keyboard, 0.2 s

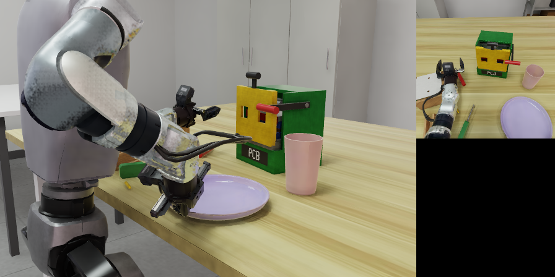R -40 271 642, 1 77 64, -48 57 -67, 5. L -9 167 1113, 64 -12 76, -77 -7 63, 84. Camera 291, 0 22 97, 100 0 0

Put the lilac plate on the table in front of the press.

R> f1 x5
